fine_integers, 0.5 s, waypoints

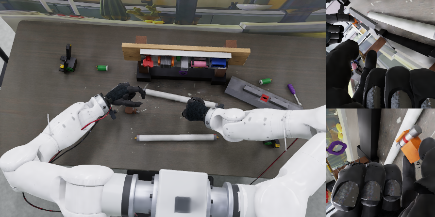R 377 -65 98, 23 -11 -97, -42 -91 1, 15, tips 10 -143 199, 8 -162 191, 2 -128 109, 15 -127 98, 24 -125 89. L 391 149 136, -31 -94 -16, 95 -29 -14, 17, tips -9 147 188, -3 164 183, -18 123 105, -6 123 92, 0 126 80. Camera -41 48 1253, 34 1 -94, 7 -100 1
37702,-6520,9818,29881,-6518,3798,1520,1042,-14323,19935,819,-16233,19095,230,-12832,10936,1512,-12720,9792,2433,-12514,8938,39117,14947,13610,15176,12720,-14292,1704,-929,14656,18793,-340,16447,18280,-1817,12271,10485,-614,12300,9244,-31,12601,8011

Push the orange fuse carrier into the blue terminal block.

44719,-13015,22008,30937,-1141,4271,0,1040,-14327,19934,818,-16235,19096,230,-12832,10936,1508,-12721,9788,2432,-12514,8937,39133,14955,13620,15187,12728,-14297,1932,-927,14655,18794,-328,16423,18266,-1818,12271,10484,-603,12297,9256,-31,12601,8010
